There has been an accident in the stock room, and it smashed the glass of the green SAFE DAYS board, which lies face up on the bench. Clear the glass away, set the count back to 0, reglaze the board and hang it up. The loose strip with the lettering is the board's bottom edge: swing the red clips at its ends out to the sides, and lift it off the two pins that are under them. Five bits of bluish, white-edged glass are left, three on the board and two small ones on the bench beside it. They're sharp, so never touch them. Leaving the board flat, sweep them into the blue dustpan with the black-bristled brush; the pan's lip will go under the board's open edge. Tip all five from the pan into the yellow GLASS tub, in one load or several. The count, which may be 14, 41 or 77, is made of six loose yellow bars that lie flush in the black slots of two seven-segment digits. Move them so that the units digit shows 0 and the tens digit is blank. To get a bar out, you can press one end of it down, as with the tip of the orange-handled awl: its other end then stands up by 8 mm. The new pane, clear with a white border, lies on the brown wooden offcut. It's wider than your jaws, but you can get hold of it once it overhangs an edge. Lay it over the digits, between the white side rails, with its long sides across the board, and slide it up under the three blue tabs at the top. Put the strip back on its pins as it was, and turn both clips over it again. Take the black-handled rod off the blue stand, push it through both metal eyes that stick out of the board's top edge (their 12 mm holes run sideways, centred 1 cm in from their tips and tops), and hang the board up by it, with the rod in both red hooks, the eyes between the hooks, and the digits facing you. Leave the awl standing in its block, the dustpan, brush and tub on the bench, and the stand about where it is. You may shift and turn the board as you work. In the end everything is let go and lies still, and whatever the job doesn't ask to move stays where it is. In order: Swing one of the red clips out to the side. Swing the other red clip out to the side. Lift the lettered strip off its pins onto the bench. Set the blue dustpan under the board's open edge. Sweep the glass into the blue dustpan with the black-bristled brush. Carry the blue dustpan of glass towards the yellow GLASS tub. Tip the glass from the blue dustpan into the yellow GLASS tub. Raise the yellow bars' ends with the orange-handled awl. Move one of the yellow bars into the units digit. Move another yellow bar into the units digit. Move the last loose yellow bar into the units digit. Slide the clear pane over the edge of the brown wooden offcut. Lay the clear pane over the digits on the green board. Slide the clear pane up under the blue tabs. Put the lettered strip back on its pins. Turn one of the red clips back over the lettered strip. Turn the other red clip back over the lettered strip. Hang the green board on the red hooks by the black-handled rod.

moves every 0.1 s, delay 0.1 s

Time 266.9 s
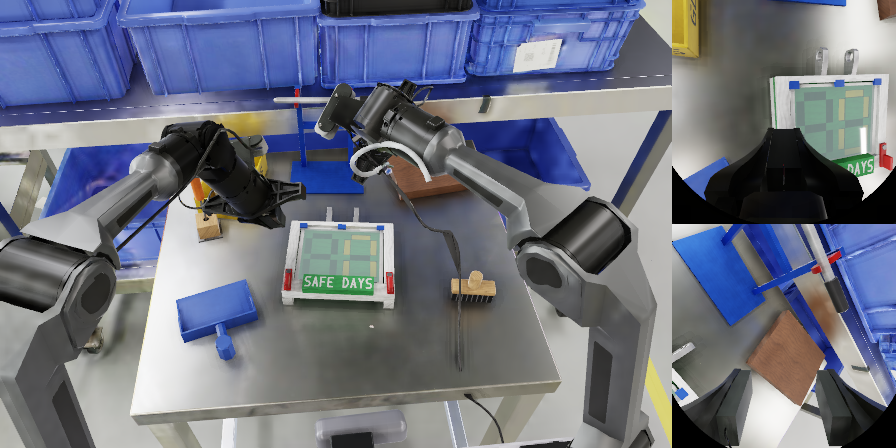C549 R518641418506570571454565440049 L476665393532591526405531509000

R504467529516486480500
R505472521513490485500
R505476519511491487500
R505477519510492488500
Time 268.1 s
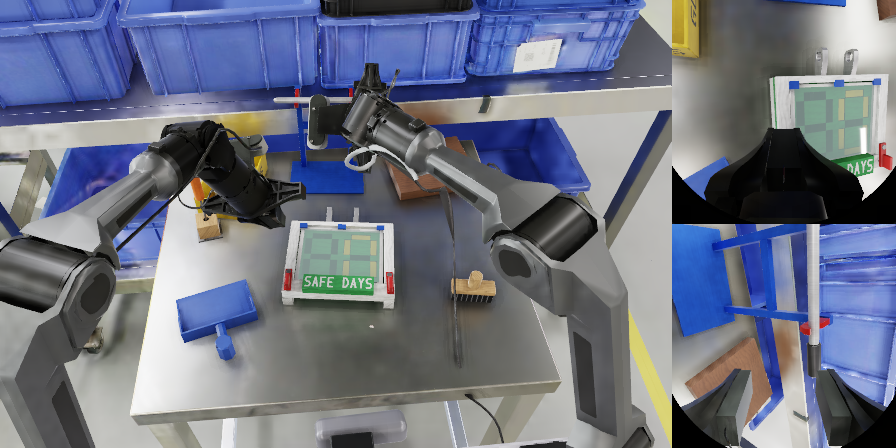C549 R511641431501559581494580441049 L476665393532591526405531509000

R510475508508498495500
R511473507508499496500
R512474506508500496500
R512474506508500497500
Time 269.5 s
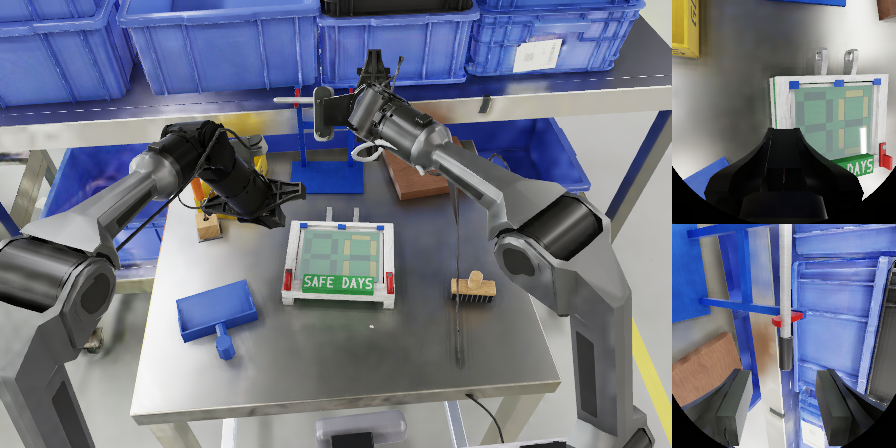C549 R514635434501553585499585447049 L476665393532591526405531509000

R499514514
R499515515
R498513514
R498511514
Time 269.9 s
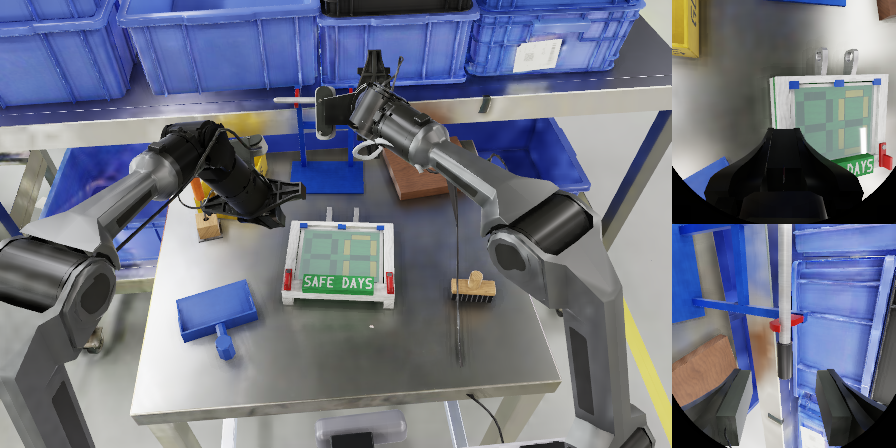C549 R514637438501553585499585447049 L476665393532591526405531509000

R497510511
R498509509
R498507508
R499507508
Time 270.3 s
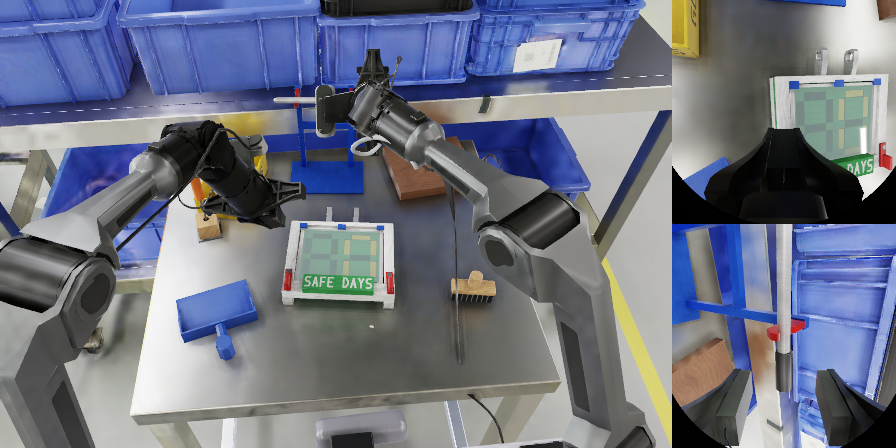C549 R514639441501553585500585447049 L476665393532591526405531509000

R499506509500499501500
R499507509
R498506507
R498504504
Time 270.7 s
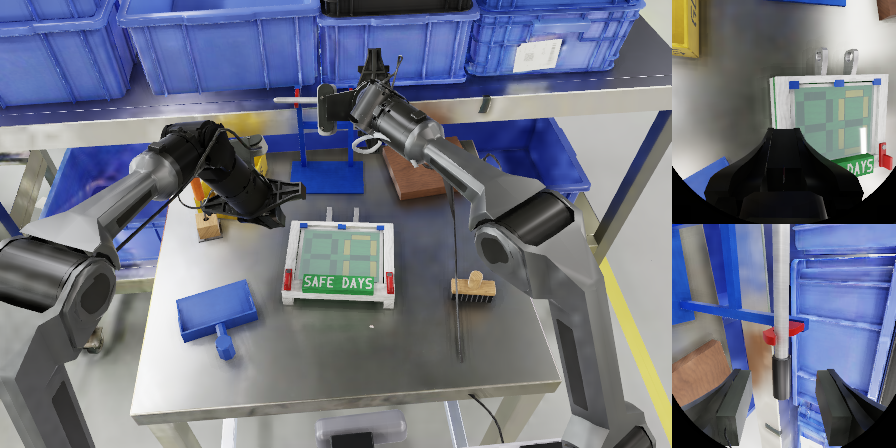C549 R514641444501553585500585447049 L476665393532591526405531509000

R498503501
R497502501
R497502500
R497502500
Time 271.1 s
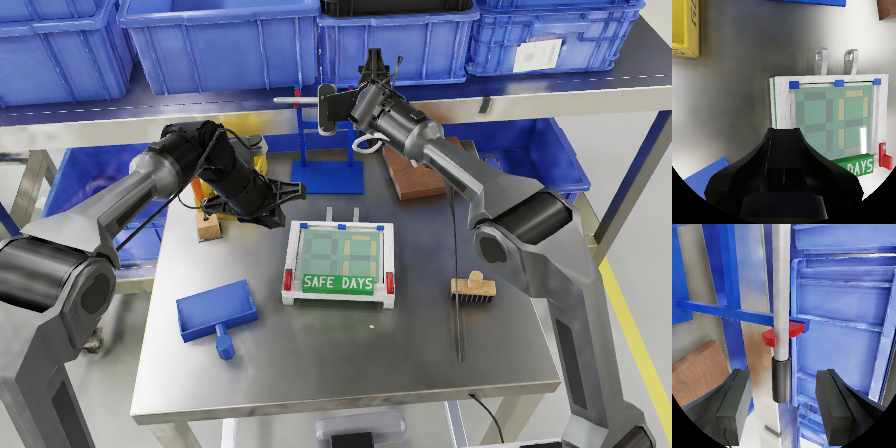C549 R514641445501553585500585447049 L476665393532591526405531509000

R498503500
R498502500
hold
hold
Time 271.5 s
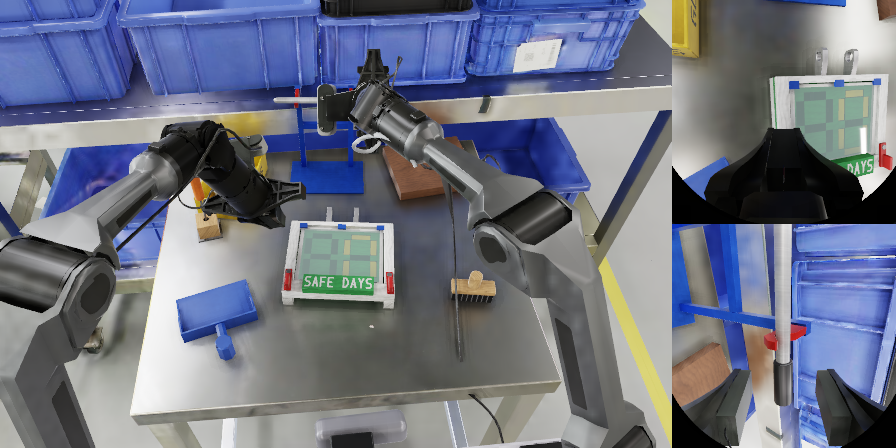C549 R514641445500553585499585447049 L476665393532591526405531509000

hold
hold
hold
R500499500500500499460
R500499500500500499460
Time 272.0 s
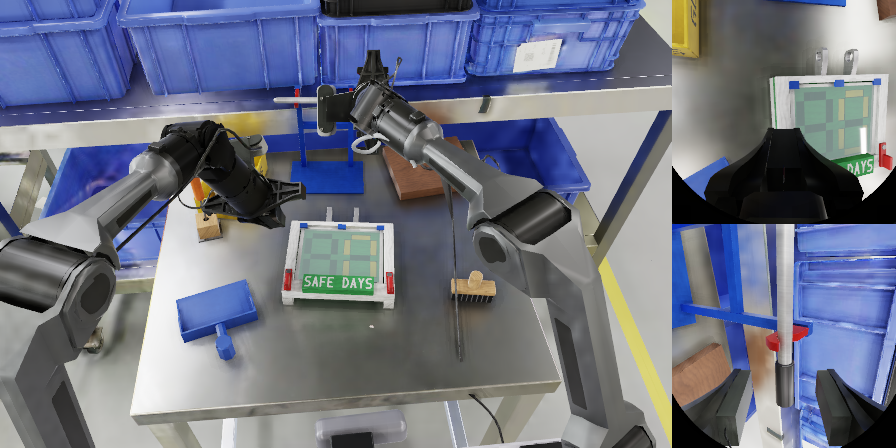C549 R514642445500553585499585447041 L476665393532591526405531509000

R500500500500500500466
R500501500500501500485
R501501500500501500487
R501501500500501500487
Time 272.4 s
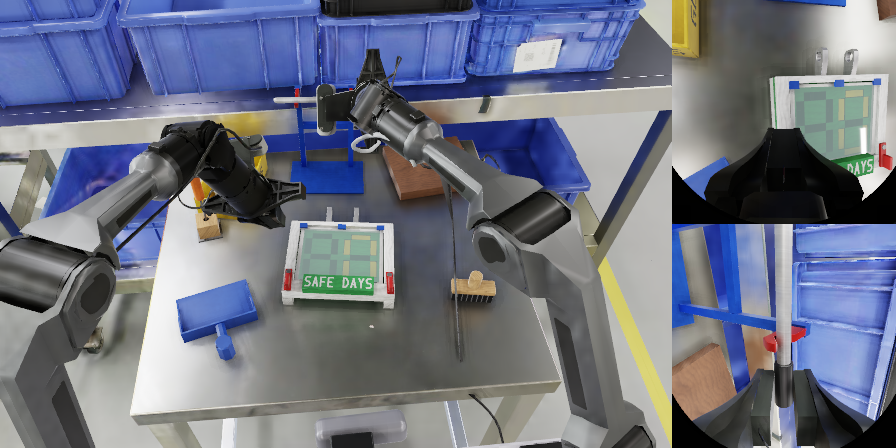C549 R514641445500553585500585447014 L476665393532591526405531509000

R501501499500501500487
R502499498498501499490
R504497496496502498490
R503494482497501497490
R501493468498500497490
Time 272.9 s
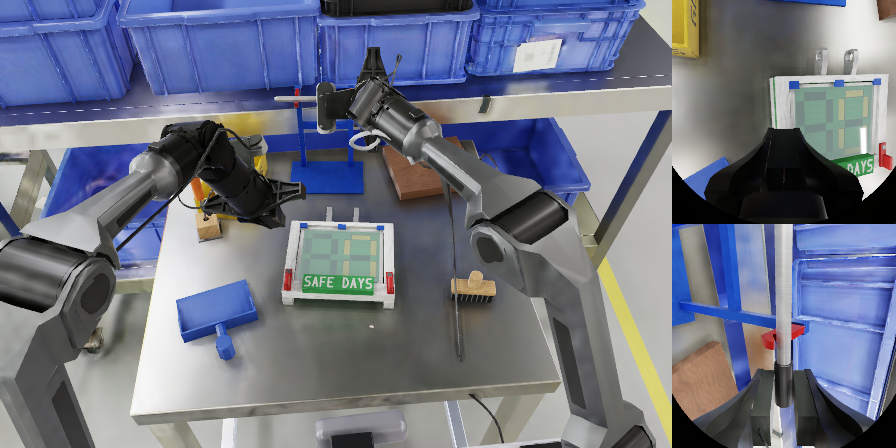C549 R515641444502554584499584446014 L476665393532591526405531509000

R500493472
R504503471497499498490
R510515469494499497490
R514518469494500498490
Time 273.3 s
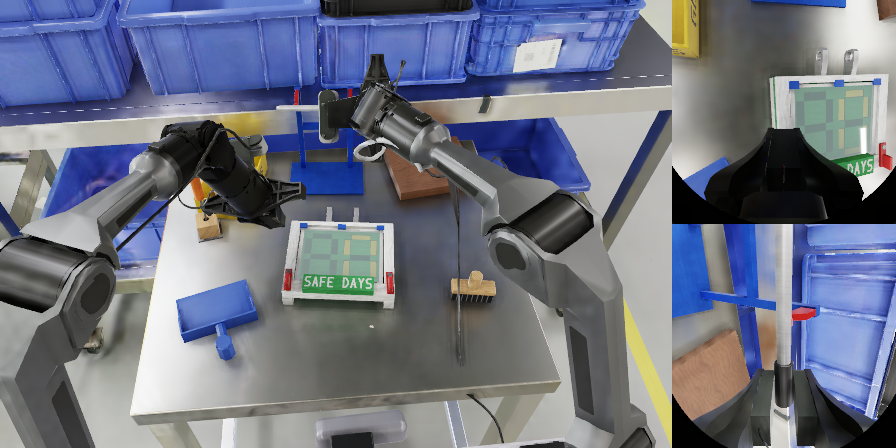C549 R516641435503557582501582443014 L476665393532591526405531509000

R520519476493500500490
R525520482491501502490
R530525486489501502490
R526522489491501501490
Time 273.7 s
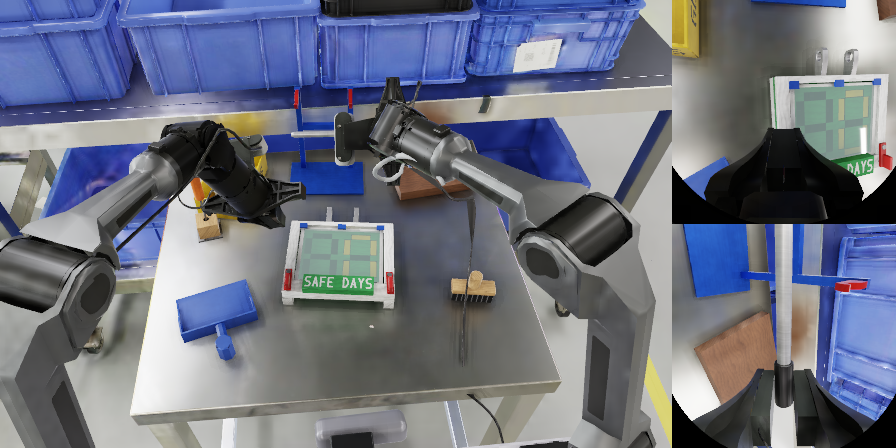C549 R523647427504564576500577436014 L476665393532591526405531509000

R525524488490500501490 L505504505
R525527486489500502490 L509508510499501500500
R528530484488500502490 L513512514
R523526487490500502490 L512514510
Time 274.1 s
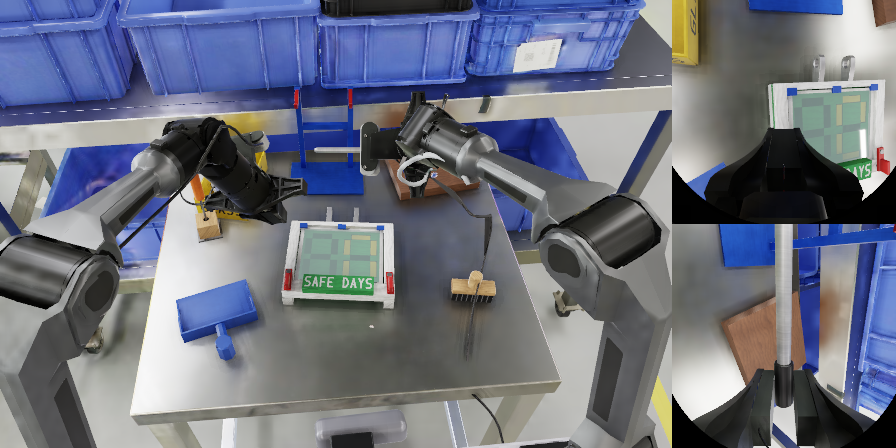C549 R534655423505574567498568426014 L477665396532591527405531509000

R523526487490500502490 L512514510
R524528485490500502490 L513513513
R527532483488500503490 L514513516
R522527486490500503490 L512511511
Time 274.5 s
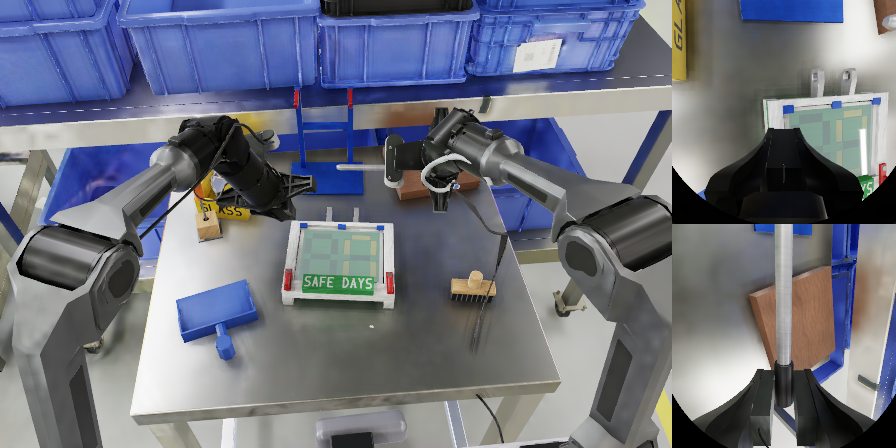C549 R542661419505579561496561421014 L480669401532591526405531509000

R522527485489500503490 L508512505500500499500
R523529484489500503490 L505512500
R526533481487500503490 L505513500
R521529484489500503490 L505513499
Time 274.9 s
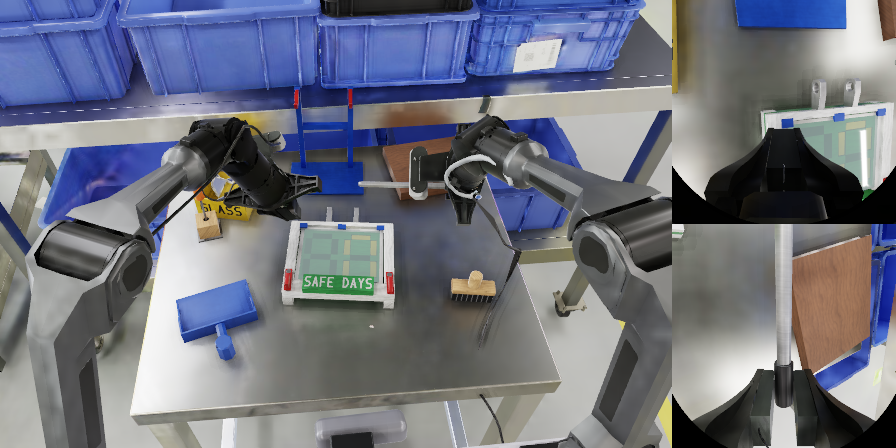C549 R552668415505585552495552415014 L481672403532591526405531508000

R519530483489501504490 L504513499
R520533481487501504490 L503514498499500499500
R522537479485501504490 L502514499
R517533482487501504490 L502512499498500500500
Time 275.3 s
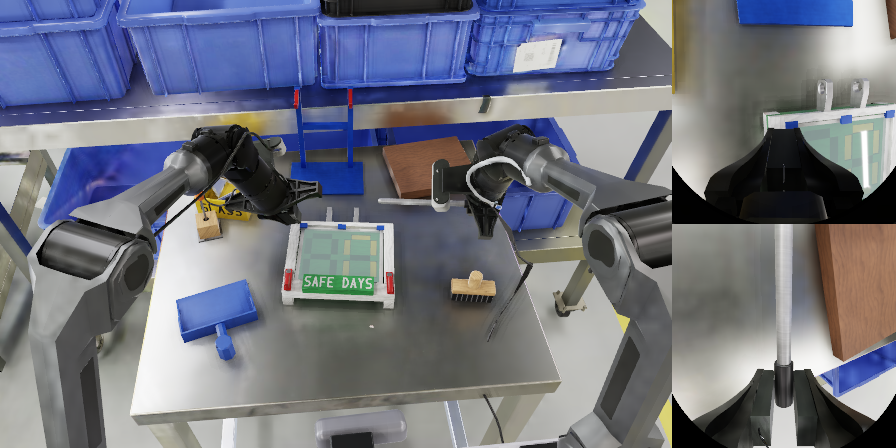C549 R560674411504590543494543410014 L481675403532591526405531509000

R507533487491500502490 L502509499
R497535491495499501490 L502506499
R488530495498499501490 L502503499
R483524499500499501490 L502503499
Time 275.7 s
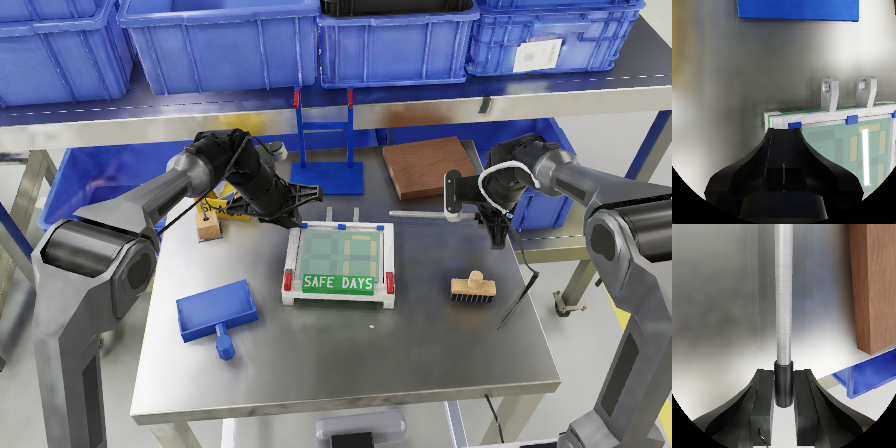C549 R564680409503592539494539408014 L481677403532591525405530509000

R479515500 L502503499
R479511500499500502490 L502503499
R481509499 L501503499
R486509499 L501503499
